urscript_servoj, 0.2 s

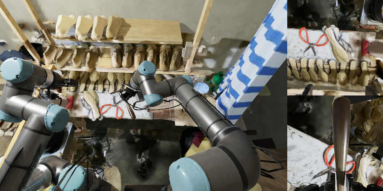R joints 111 -87 107 -123 -69 -4, 428 104 239, 7 42 -91, -47 81 34, 21. L joints 72 -126 112 -104 -82 -16, 377 362 423, 49 0 -87, 0 100 0, 88. Camera -91 -33 1047, 56 4 -83, 4 -100 -1
servoj([1.9378, -1.5179, 1.8619, -2.1473, -1.2016, -0.0678]) # right
rq_move(195) # right
servoj([1.2623, -2.1995, 1.9474, -1.8069, -1.4250, -0.2798]) # left
rq_move(0) # left

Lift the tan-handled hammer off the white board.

servoj([1.8789, -1.6012, 1.9351, -2.2578, -0.8808, -0.4750]) # right
rq_move(255) # right
